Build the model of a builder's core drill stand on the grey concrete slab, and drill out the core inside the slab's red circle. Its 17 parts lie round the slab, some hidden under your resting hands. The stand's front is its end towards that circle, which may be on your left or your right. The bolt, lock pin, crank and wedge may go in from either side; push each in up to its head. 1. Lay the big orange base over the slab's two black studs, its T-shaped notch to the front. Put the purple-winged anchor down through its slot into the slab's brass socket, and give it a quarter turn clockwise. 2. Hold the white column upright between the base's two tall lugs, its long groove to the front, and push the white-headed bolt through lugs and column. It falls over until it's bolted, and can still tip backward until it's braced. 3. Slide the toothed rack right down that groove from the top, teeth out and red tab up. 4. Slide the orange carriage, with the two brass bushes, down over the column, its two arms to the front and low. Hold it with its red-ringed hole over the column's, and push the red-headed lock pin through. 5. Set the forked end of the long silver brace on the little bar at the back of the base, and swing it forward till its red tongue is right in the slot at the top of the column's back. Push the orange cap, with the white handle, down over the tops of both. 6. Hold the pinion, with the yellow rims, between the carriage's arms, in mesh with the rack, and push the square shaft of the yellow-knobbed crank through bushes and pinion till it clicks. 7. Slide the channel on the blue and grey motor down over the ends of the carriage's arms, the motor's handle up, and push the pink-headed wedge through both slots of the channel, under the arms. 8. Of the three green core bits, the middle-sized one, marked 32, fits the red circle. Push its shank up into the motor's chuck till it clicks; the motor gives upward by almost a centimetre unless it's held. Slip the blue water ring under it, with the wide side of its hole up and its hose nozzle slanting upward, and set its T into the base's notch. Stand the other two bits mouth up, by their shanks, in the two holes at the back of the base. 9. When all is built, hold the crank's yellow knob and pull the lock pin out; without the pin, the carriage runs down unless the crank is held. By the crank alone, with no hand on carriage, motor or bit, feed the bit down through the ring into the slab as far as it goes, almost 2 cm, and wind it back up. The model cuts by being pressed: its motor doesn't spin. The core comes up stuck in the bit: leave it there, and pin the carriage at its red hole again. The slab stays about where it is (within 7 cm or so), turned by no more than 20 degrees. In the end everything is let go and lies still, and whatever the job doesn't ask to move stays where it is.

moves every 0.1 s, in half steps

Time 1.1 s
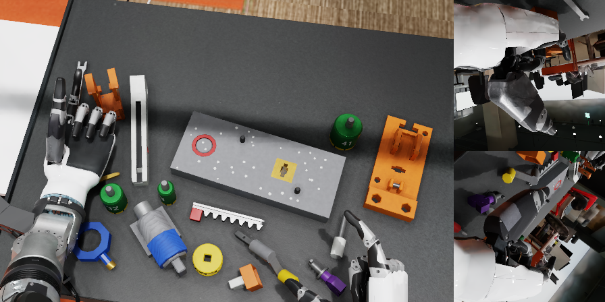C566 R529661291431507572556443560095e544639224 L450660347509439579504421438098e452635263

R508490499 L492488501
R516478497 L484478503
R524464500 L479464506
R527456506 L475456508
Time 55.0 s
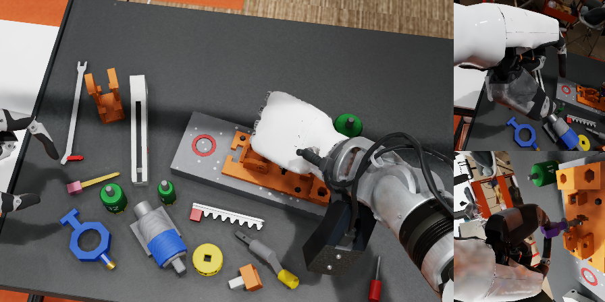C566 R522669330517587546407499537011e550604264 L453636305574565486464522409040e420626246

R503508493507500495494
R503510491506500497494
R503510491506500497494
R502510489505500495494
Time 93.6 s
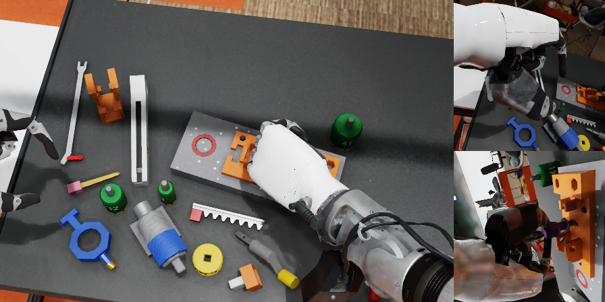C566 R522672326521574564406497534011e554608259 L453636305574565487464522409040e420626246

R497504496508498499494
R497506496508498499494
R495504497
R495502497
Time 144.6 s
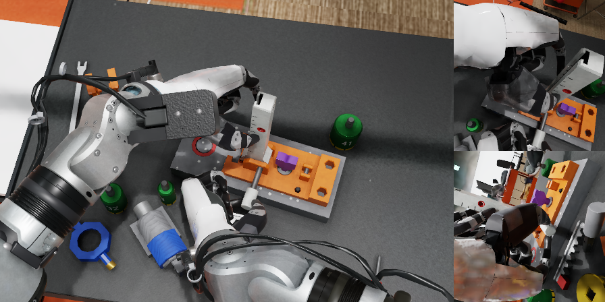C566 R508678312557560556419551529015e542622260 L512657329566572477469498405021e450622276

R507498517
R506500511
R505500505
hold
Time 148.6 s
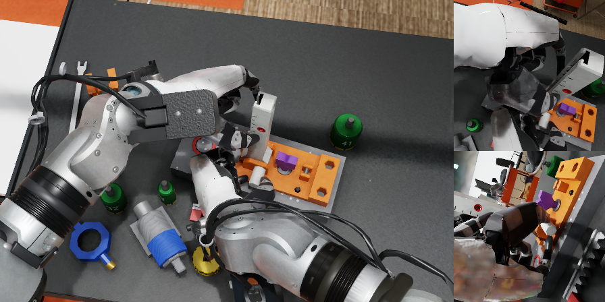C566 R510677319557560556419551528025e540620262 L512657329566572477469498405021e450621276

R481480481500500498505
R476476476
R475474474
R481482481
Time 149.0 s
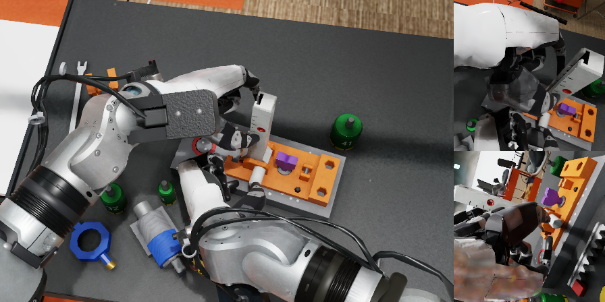C566 R507674316558559556419551529026e540620262 L512657329566572477469498405021e450621276

R488490490
R497496496
hold
R498496498
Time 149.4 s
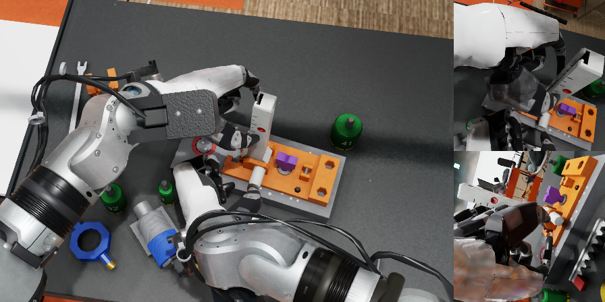C566 R506673315557559557419551528026e540620263 L512657329566572477469498405021e450621276

hold
hold
hold
hold
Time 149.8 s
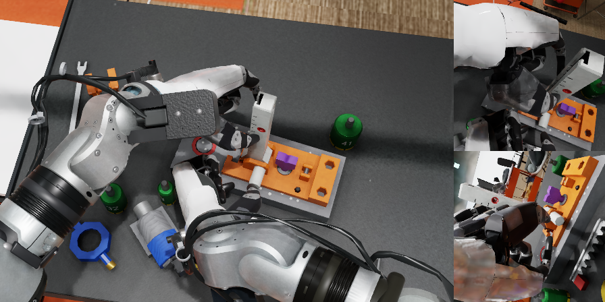C566 R506673315557559556419551528026e540620263 L512657329566572477469498405021e450621276

hold
L500500500500500500514
L500502500500500500511
L500500500500500500509
hold
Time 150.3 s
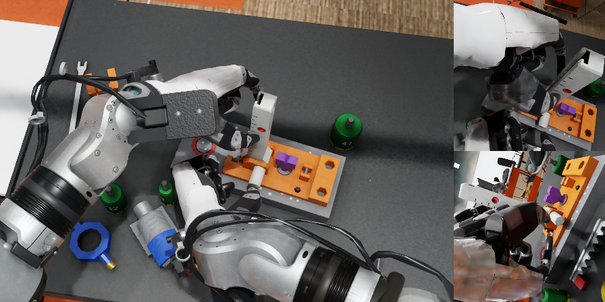C566 R506673315557559556419551528026e540620263 L512657329566572477469498405021e450621276

hold
hold
L498498500500500500515
L496496501500500500515
L485500507502500500509
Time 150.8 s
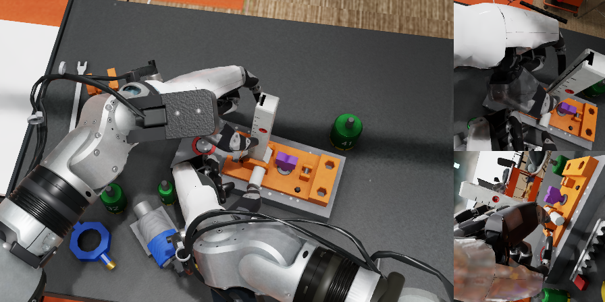C566 R506673315557559556419551528026e540620263 L511657329565572477469497405031e450621276

L477502510
L475502510
L485500507
L488500504
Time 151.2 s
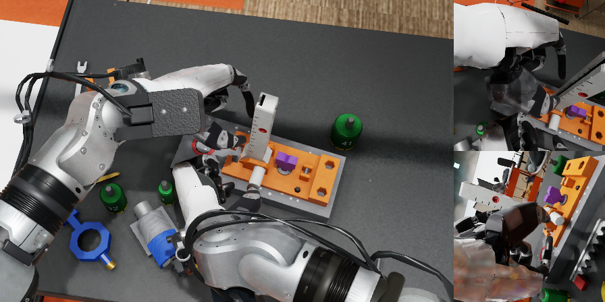C566 R506673315557559556419551528026e540620263 L508658330565573477469498405031e449621276

L489498506
L485500507
L483500507
L483498509
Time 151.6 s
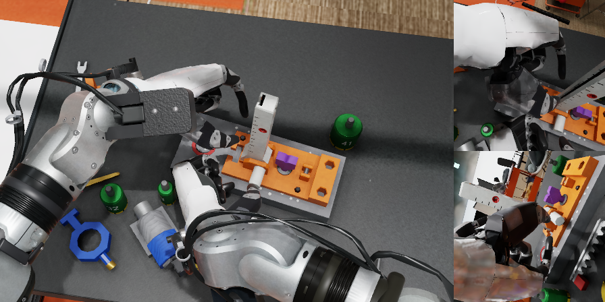C566 R506673315557559556419551528026e540620263 L505659330565573477468498405031e448621276

L489496506
L495496505
L499494504
L500494502
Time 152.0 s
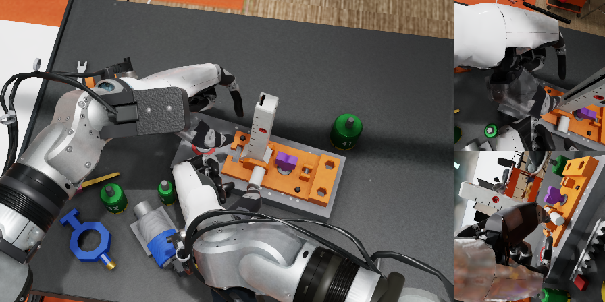C566 R506673315557559556419551528026e540620263 L504660331565573477469498405031e448621276

L502494502
L502492502
L501496504
hold
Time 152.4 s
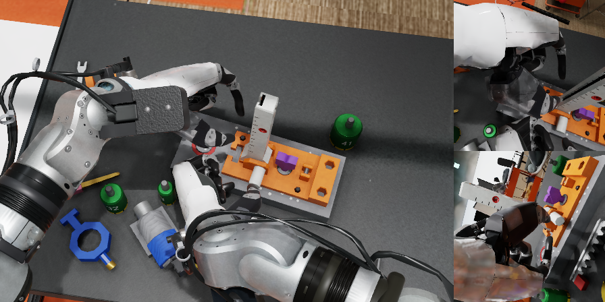C566 R506673315557559556419551528026e540619263 L504659331565572477469498405031e447621276

hold
hold
hold
Re502474514
Re501448528
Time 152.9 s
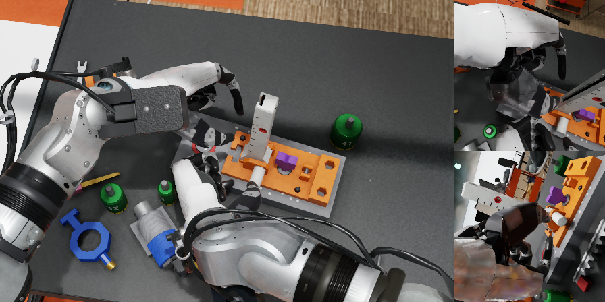C566 R506671316557558557419551529026e539617264 L504659331566572477469498405031e447621276

R501508494e491432534
R504518487e481432532
R511514492e471428531
R516504501e460424529
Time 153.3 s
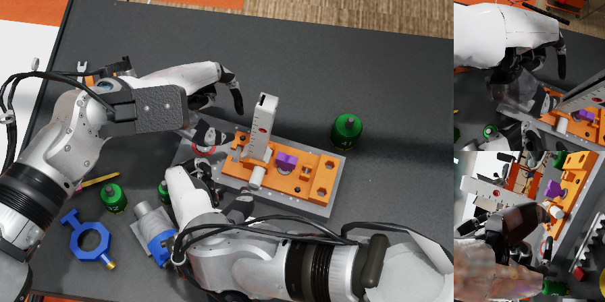C566 R503673314555561557418551525026e536607269 L504659331566572477469498405031e448621276

R526500508502508498500e461434523
R531496513504508497500
R529490517505508495500
R519484519507504495500
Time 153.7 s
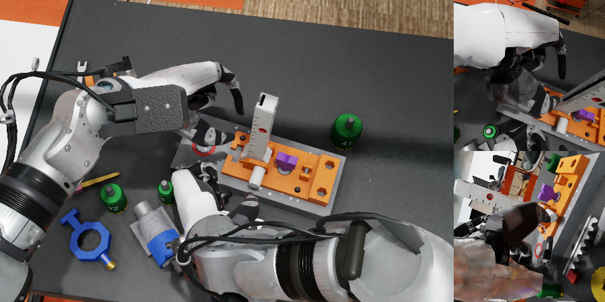C566 R506674313557561555418552526026e533602271 L504659331566572477469498405031e448621276

R509486517506502497500
R504492510
R501496504
R501496504
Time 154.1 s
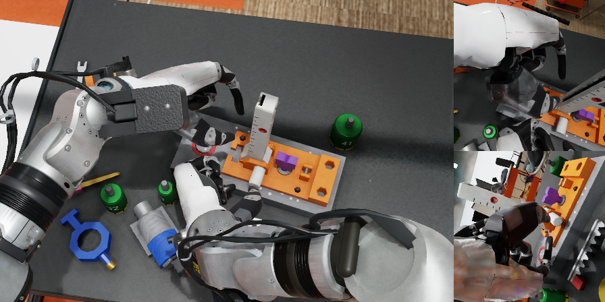C566 R506673315558560556419552528026e532600272 L504659331566572477469498405031e448621276

hold
hold
R499496496506510511500
R501494494510520523500
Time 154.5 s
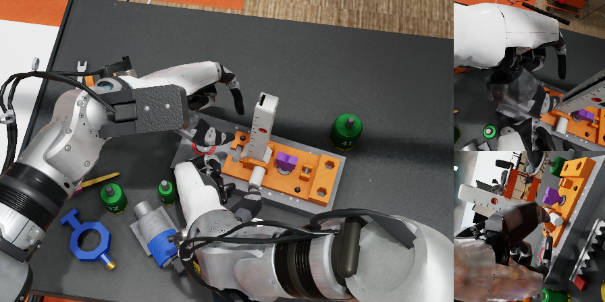C566 R507673314557561554418549531026e533600272 L504659331566572477469498405031e448621276

R500498486510528533493
R493500483508530537493
R491502481509530539500
R489502482507530539500
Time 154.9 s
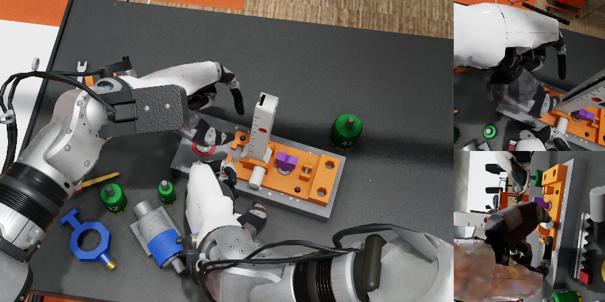C566 R508674311554570546418532548026e537605270 L504659331566572477469498405031e448621276

R489500486507530539500
R488498488506532537500
R489496492504532538500
R489496494504532538500
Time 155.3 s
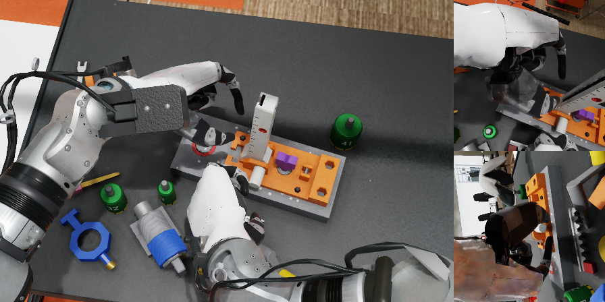C566 R507676308547580537425514565026e540611267 L504659331566572477469498405031e448621276

R487496496502532538500
R486498498502532538500
R488496502500532538500
R490498502500534536500
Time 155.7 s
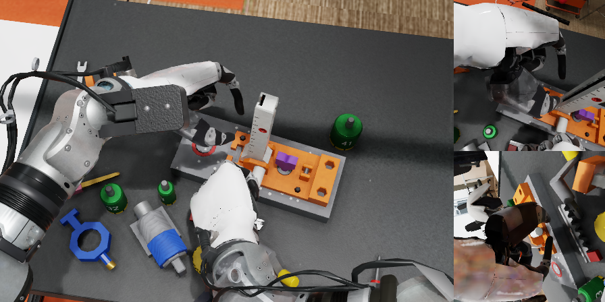C566 R506676307537589529438500578026e542615264 L504659331566572477469498405031e448621276

R490496504498534537500
R488496504500534536500
R489494506500534536500
R489494506500534536500
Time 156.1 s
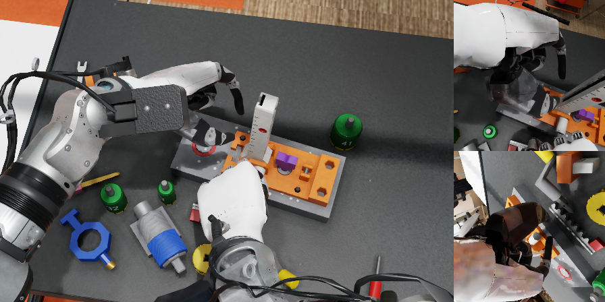C566 R506677307524595521457491590026e542620261 L504659331566572477469498405031e448621276

R487494506500534536500
R487496506500534536500
R489494508500536536500
R487494508500534536500
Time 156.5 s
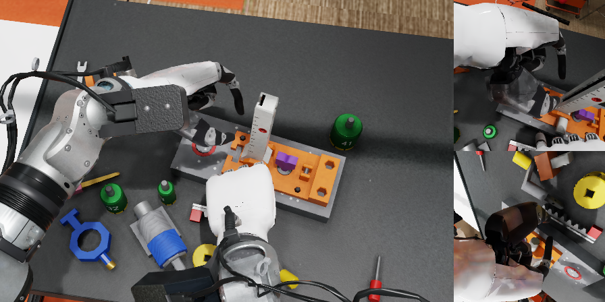C566 R504678308508598515479487597026e541625258 L504659331566572477469498405032e448621276

R487494508500536536500
R487494508500536535500
R491494508500536535500
R489496506500534535500
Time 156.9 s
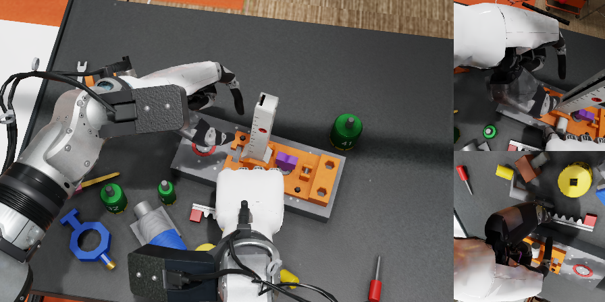C566 R504678308493599514503487599026e538630254 L504659331566572477469498405032e448621276

R487502508502536534500
R486506511501536532500
R489502508502524522500
R497502507502512512500
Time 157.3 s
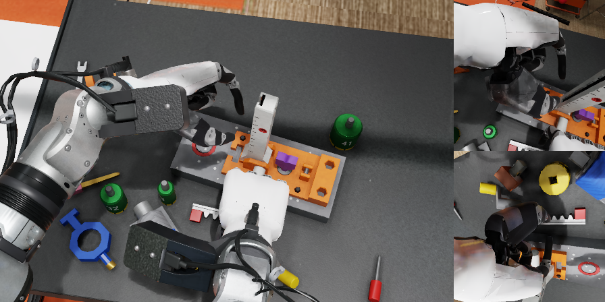C566 R502680309481597515524489597026e534634250 L504659331566572477469498405032e448621276

R492506503503502506500
R490512502
R484512501501500504500
R486512500e483514483
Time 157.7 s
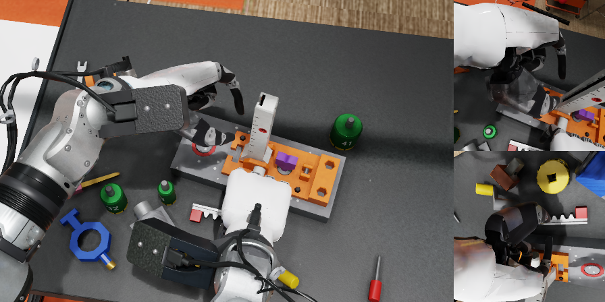C566 R502683310480597515526490596026e533635249 L504659331566572477469498405032e448621276

R488506500e487512484
R492498503505498503500
R492492503506496501500
R488494500505496503500
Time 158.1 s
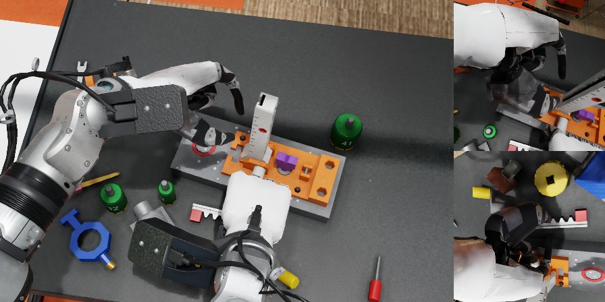C566 R503684310479597515527491596026e532636248 L504659331566572477469498405032e448621276

R488492500504496501500
R488492500
R492494499
R493496497
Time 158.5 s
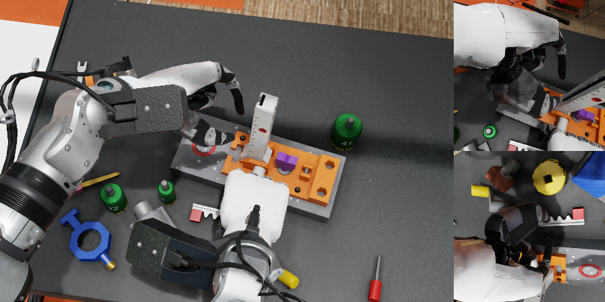C566 R502683310479596517526489596026e532636247 L504659331566572477469498405032e448621276

R495500497
hold
hold
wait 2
R496512501
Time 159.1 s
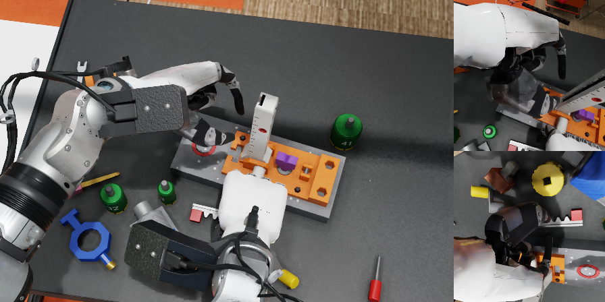C566 R501683310478596517526489596026e531637247 L504659331566572477469498405032e448621276

R490524502498498500500
R490528502
R496528503
R498520502
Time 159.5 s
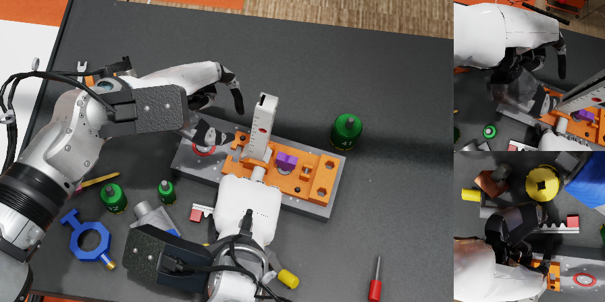C566 R500687310479596516525490596026e529637246 L504659331566572477469498405032e448621276

R498514502
R498508500
R498504498
R498506500498502502492
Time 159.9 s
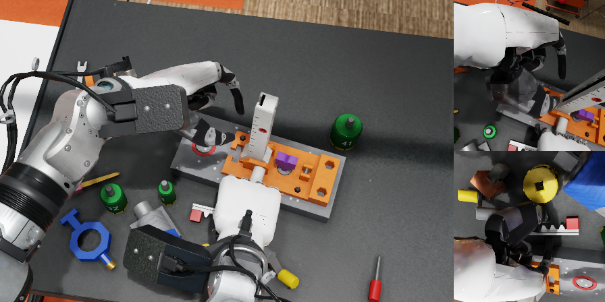C566 R500688310479596516525490596025e529638246 L504659331566572477469498405032e448621276

R498508500498502502492
R498508500498502502480
R500506498498500502484
R500504498498500502493
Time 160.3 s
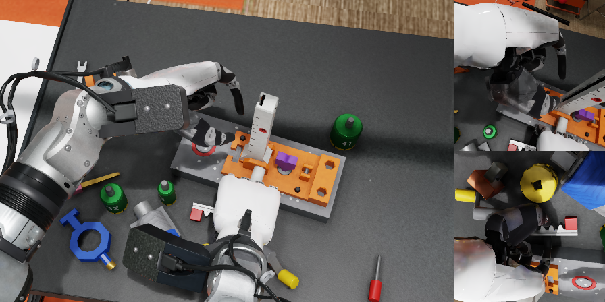C566 R500689311478596516525489596012e528638246 L504659331566572477469498405032e448621276

R497504496498500502493
R499504496498502502493
R499486496
R499468496
